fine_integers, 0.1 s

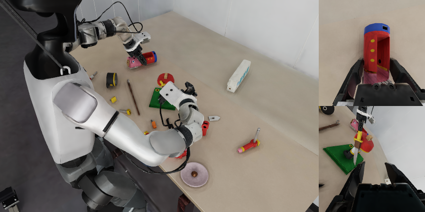R 354 -58 101, 49 85 -20, 63 -19 75, 49. L 393 280 23, 47 -5 -88, -11 -99 -1, 52. Camera -66 -547 624, 40 61 -69, 83 -56 0
35423,-5763,10096,-13545,-19302,-19128,4933,39312,28041,2280,30235,-1680,7571,5217

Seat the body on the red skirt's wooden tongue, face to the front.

35415,-5763,10074,-13548,-19321,-19114,5024,39702,27676,4545,30102,-2065,7946,3784
